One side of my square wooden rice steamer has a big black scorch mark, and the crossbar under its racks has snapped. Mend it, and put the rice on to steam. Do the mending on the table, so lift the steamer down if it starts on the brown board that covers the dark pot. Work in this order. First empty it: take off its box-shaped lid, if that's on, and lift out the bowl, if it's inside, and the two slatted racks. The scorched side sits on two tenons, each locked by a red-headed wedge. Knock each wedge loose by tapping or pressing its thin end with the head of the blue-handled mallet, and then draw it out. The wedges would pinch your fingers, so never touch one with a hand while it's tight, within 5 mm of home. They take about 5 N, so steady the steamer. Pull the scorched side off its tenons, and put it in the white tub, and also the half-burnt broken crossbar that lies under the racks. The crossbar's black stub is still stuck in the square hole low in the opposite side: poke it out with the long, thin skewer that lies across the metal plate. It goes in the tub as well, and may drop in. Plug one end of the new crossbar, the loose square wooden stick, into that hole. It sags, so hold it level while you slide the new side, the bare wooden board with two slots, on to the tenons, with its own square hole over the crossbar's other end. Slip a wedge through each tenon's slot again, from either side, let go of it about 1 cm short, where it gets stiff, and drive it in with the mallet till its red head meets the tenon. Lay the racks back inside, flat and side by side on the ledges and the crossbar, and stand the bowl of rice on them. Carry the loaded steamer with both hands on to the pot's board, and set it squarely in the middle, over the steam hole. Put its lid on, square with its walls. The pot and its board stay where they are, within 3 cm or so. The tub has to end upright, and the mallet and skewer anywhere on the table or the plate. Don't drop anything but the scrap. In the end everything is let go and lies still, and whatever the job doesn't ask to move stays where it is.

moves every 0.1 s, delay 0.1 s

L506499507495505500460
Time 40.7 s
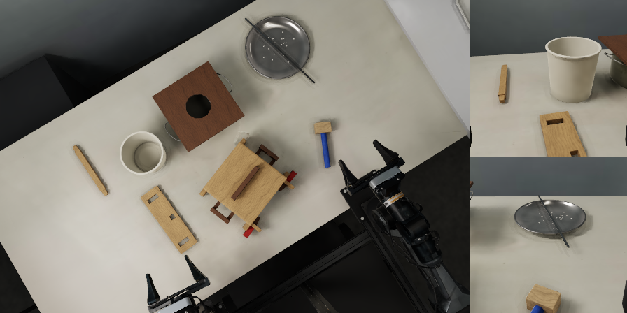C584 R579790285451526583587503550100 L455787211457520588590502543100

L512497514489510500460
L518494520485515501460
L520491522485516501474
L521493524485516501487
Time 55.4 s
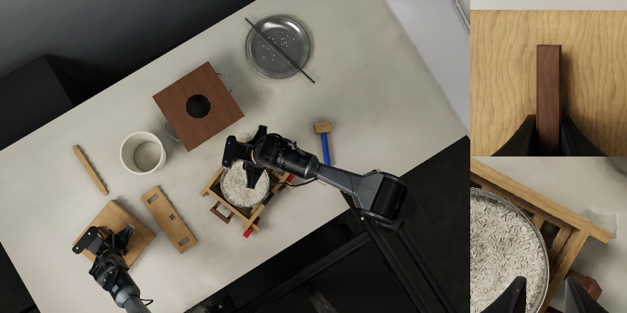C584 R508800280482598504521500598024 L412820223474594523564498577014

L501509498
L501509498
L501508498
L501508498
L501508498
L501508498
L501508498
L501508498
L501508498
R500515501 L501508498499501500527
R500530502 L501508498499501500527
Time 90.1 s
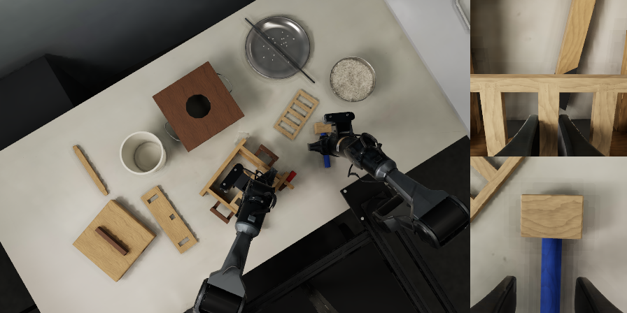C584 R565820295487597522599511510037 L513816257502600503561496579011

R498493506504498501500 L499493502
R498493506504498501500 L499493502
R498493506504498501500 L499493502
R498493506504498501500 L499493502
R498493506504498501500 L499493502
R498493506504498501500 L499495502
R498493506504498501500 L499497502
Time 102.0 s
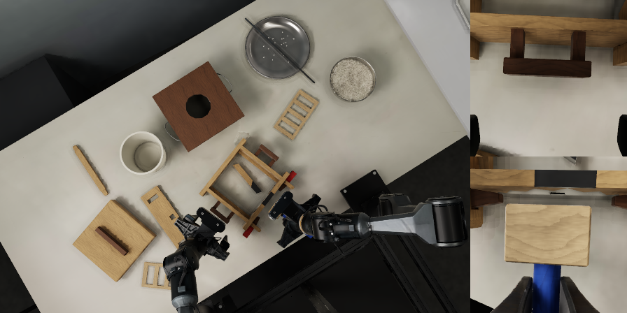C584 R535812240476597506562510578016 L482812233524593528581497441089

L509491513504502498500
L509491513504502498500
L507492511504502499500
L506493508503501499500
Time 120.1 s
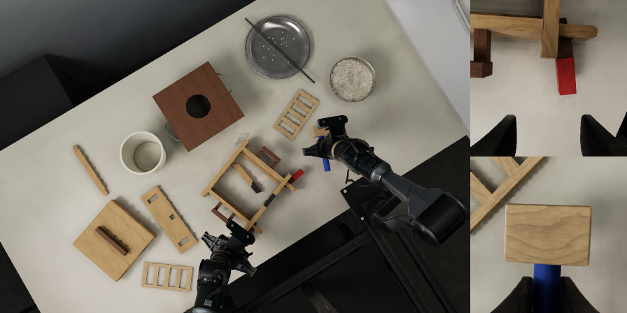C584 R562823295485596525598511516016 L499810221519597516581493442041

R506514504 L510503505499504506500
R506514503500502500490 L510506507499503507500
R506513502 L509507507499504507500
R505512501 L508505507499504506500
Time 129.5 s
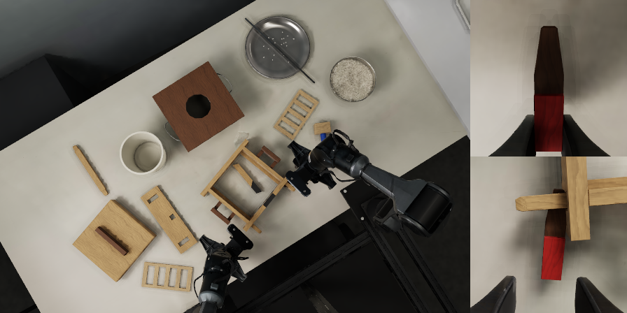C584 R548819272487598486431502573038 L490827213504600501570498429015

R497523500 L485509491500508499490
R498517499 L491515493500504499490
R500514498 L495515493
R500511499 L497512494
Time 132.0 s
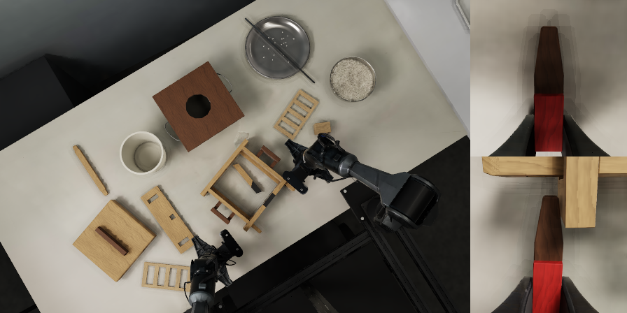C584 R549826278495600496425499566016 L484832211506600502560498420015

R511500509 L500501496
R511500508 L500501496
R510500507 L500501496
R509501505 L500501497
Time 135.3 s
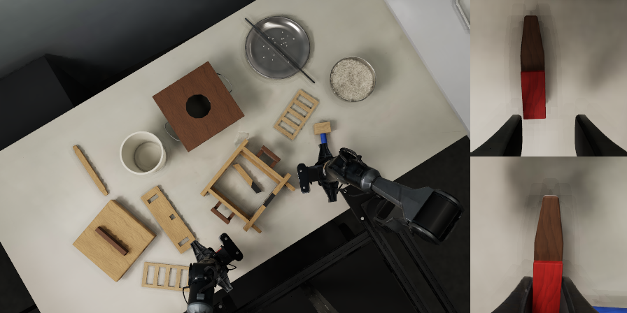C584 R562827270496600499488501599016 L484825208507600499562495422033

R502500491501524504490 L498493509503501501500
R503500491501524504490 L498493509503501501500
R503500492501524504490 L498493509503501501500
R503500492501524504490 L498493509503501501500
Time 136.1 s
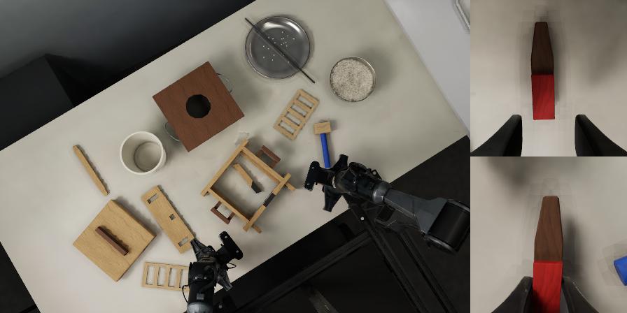C584 R567828264494600501532501595016 L484823210507600501562497421033

R496508501501505503490 L500499502
R497507501501504502490 L500499502
R496506501501502502490 L500499502
R495506501 L500499502
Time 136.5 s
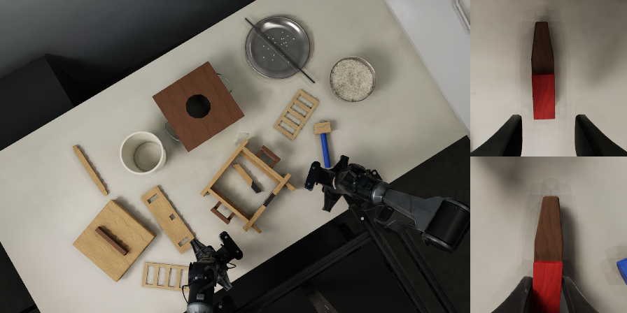C584 R567830264493600503535500594016 L484823210507600501562497421033

R495504501 L500499502
R495502500
R495501500
R495501500
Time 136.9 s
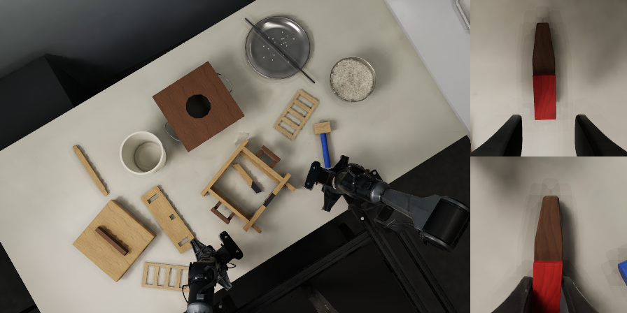C584 R567831264493600503535500594016 L484823210507600502562497421033

R495501500
R495501500
R495501500
R495501500
R496501500
R496501501
R497501501
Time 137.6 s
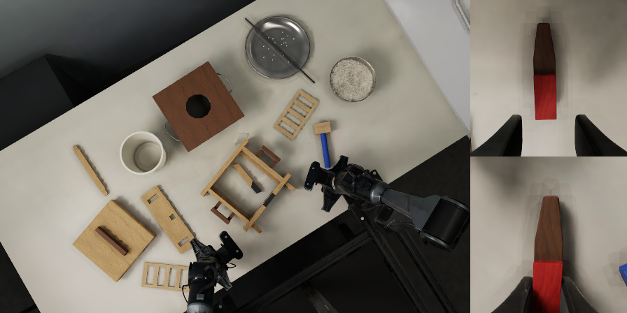C584 R567831264493600503535500594016 L484823210507600502562497421033

R497501501
R497501501
R497501501
R497501501
R498501501
R498501501
R497501501
R498501501
R498501501
R498501501500501501519 L507490508499499500506
R498501501500501501519 L514480517498498500506
R498501500500501501513 L518475520497498499500
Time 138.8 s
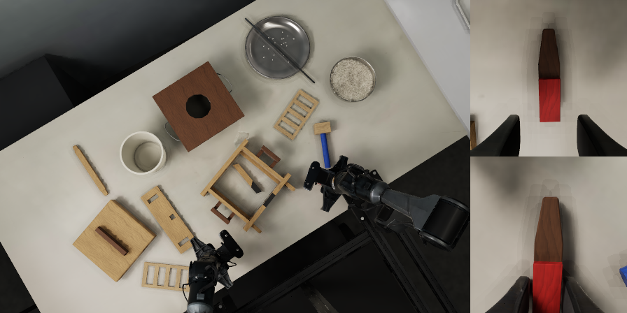C584 R566832264492600503536500593026 L485821213507600503562498422037

L521476519496498499500
L523477518496498499500
L523478518496497500500
R499487502 L525483520496497500500
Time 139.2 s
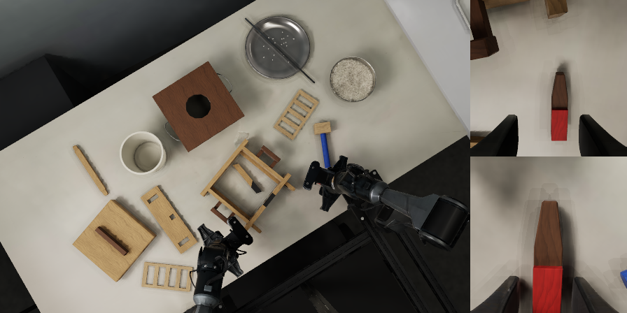C584 R566832265491600503537500593033 L491811221508600503565497424039

R498474504 L526487523497497500500
R497466505501500500500 L526491524497497500500
R492468518502502500500 L527496525498497500500
R488473529502504500500 L528500527499497500500
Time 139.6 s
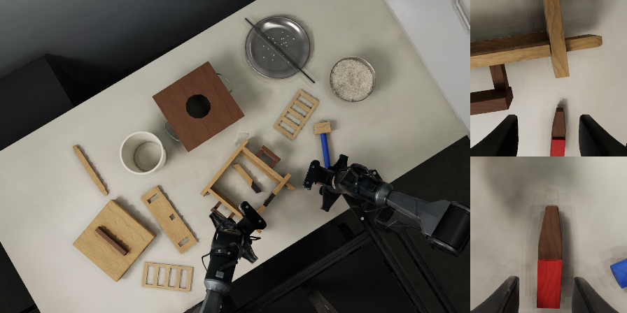C584 R565825265491600503537501593033 L500806231509600502568496426039

R485475535503504501500 L528503527499497500500
R485481538503504501500 L528505528499496500500
R486485540502503500500 L529506528500496501500
R487488541502503500500 L529506527500496501500
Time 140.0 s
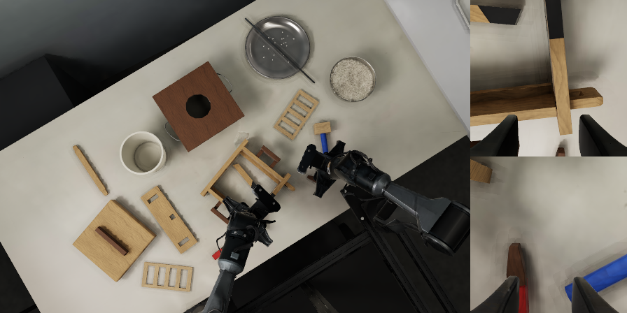C584 R559819276489599506543499590033 L509806241509600504571496429039

R486491542503503501500 L530507526501496500500
R486493543503504501500 L530508527501496500500
R487495543503504501500 L530509526502496500500
R486495544503503502500 L531509526502496500500
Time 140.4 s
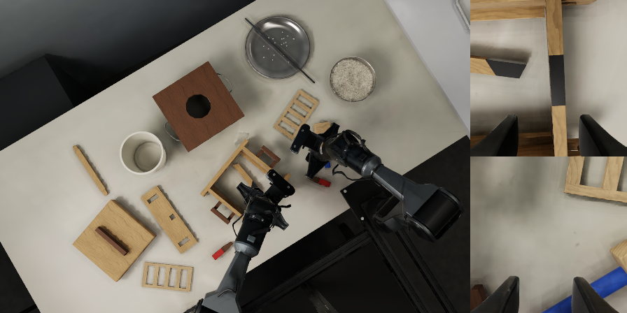C584 R554817289488599508548499588033 L519807251509599507574498433039

R486495545503503502500 L531509527503496500500
R486494545503503503500 L531509527503497500500
R486493546503504503500 L521507517
R486492546503504503500 L511506506
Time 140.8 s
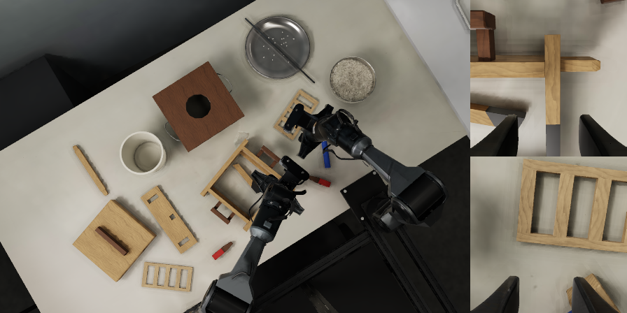C584 R549817302487599511551498586033 L528810260508599511577500437039

R487491544503504503500 L504504500
R488492543502504503500 L502504498
R488492543502504503500 L502504498
R489493543502504503500 L502504498
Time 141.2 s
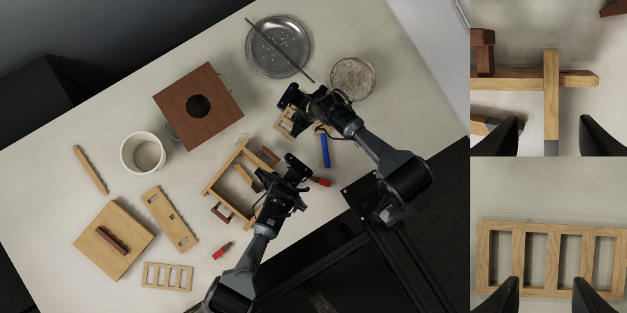C584 R544816317484598514556497583033 L530810262508599512578501437039

R489493543502504504500 L502504498
R490494544502504504500 L502504498
R490494543502504504500 L502504498
R490494543503503504500 L502504498
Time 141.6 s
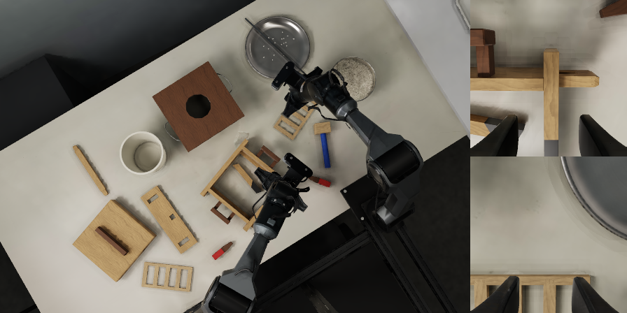C584 R539817331481597517560498580033 L530810262508599512578501437039

R491494544503503504500 L501503498
R491493544503504504500 L501502498
R492493544503504504500 L501501499
R492492544503504504500
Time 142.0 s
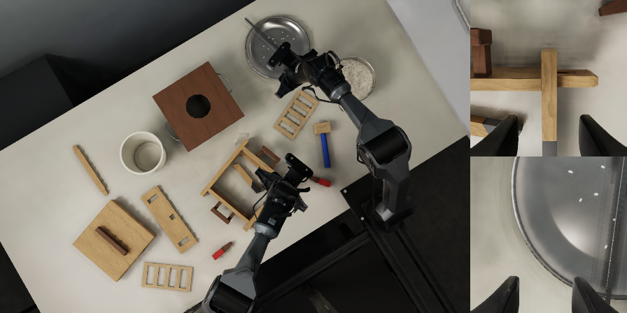C584 R535817345477595521563498578033 L530811261508599511577501437039

R493492541503504504500
R496492529502504503500
R498492524502503503500
R498492522501503503500
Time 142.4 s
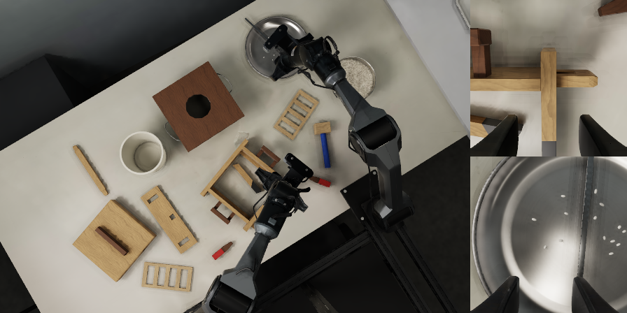C584 R532818357475594524565498576033 L530811261508599511577501437039

R499492522502503503500
R500492520502503503500
R501492517501503503500
R501492514501503502500
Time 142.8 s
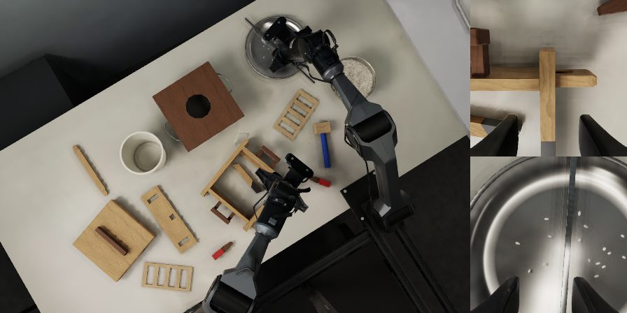C584 R530818363473593526567499574033 L530811261508599511577501437039

R501492512501502502500
R501492512501502502500
R502492512
R502491512502502502500
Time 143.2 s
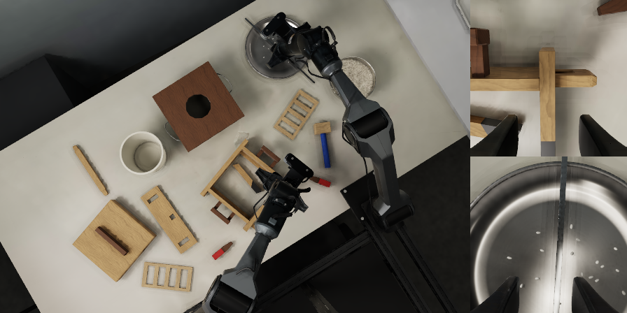C584 R529819366472592527568499573033 L530811261508599511577501437039

R503491508
R503491506
R503490506
R503490506
R503490506
R503490506
R503490506
R503490506
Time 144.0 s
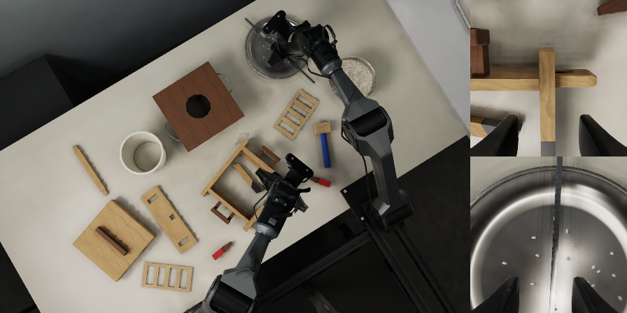C584 R529819367471592527568500573033 L530811261508599511577501437039

R503492504
R502494502
R501496500
R500495500
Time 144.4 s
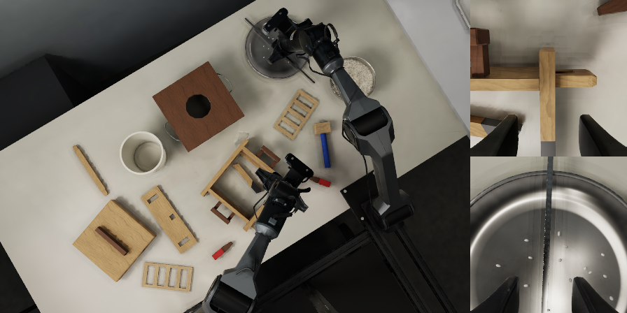C584 R530818368471591528569500572033 L530811261508599511577501437039

R500496500
R500496500
R500495500
R500496500
R500495500
R500496500
R500496500
R500495500
R499509500 L499515500496499502500
R499523500 L499530500492499504500
R499529500 L499536500490499505500
R499529499 L499530499493500504500
R499524498 L499520499497500502500
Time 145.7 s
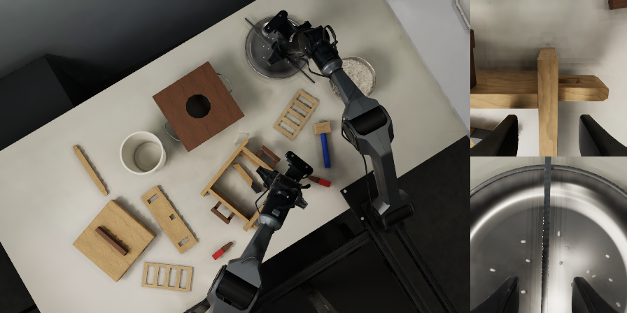C584 R530823369471591529570500571033 L530820262504600504578499437039

R498515499 L499511500
R498510499 L500508500
R498507498500499499485 L499507500500500500486
R498505498500499499485 L499506499500500500486
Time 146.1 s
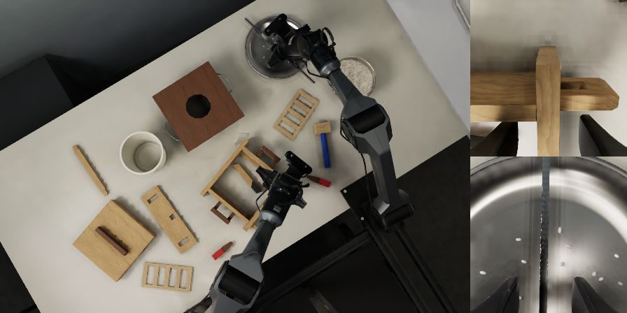C584 R530828369471591529571500571030 L530823261503600502578499437036

R498504497500499499474 L499504499500500500479
R498503498500498499480 L499503499500500500486
R498502498500498499495 L499503499500500500493
R498502498 L499503499
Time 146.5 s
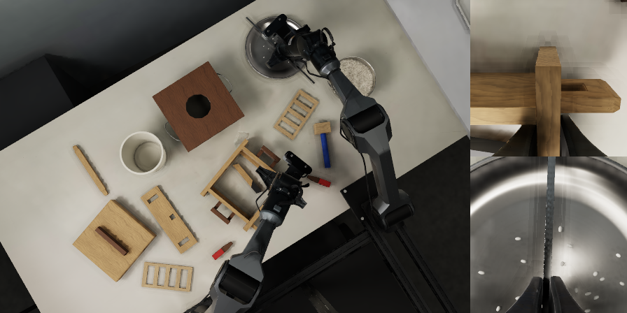C584 R530828369471591529571500571004 L530823261503600502578499437013

R498502498 L499503499
R498502498 L499503499
R498498498 L501502498
R499494498 L503500498
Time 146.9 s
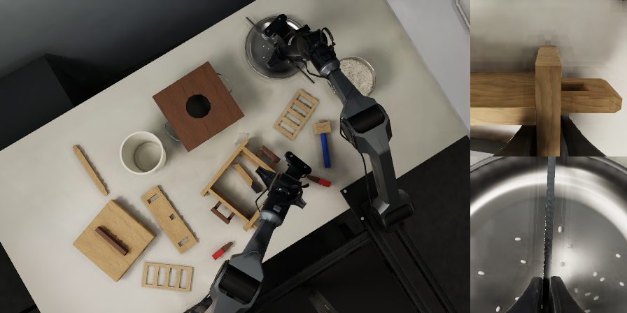C584 R530828369471591529571500571004 L530824261503600501578499437012

R499483498 L504499497
R500473498 L505498497
R500476499 L512498491
R500482500 L518498486
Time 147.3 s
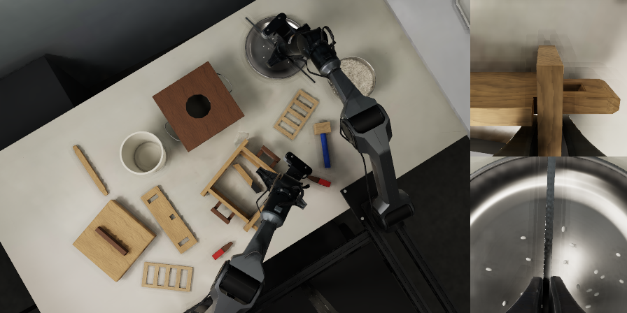C584 R529825368471592527570501572004 L530824261502600502578500437012

R500489500 L521498483
R501493500 L520499484
R501493500 L517499486
R501493500 L511499491
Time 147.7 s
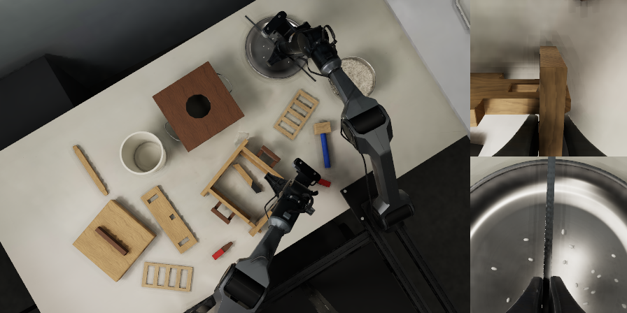C584 R529823368471592527569501572004 L536824256501600502577500436012

R500493500 L509499492
R501493500 L508499492
R500494500 L509499492
R500495500 L510499491
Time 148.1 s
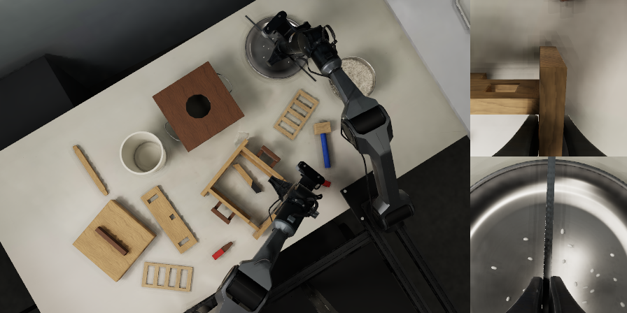C584 R529823368471592527569501572004 L539824255501600502577500437012

R500496500 L510499491
R500496500 L509499492
R500496500 L506499494
R500496500 L504498496
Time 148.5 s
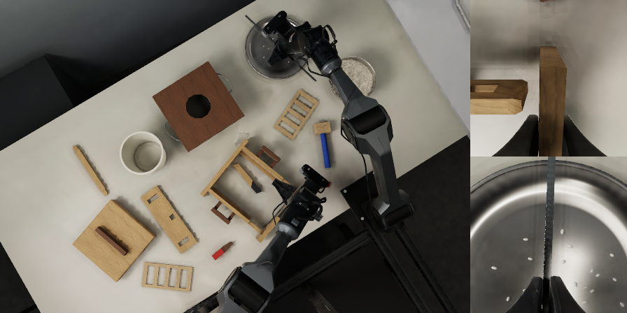C584 R529823368471592527569501572004 L541824253501600502577500437012

R500496500 L502499497499499499494
R500497500 L502499497499499499494
L502498497
L502498497
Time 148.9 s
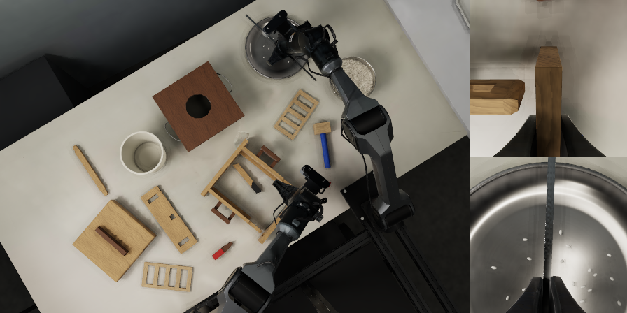C584 R530822368471592528569500572004 L541824252501600502577500437011

L502498497
L502499497
L502499497
L502498497
L502499497
L502499497
L502498497
L502499497
L502499497
L502498497
L502499497
L502499497
L502499497
L502499497
L505485495500499498490
L507472493
L510455490506494494490
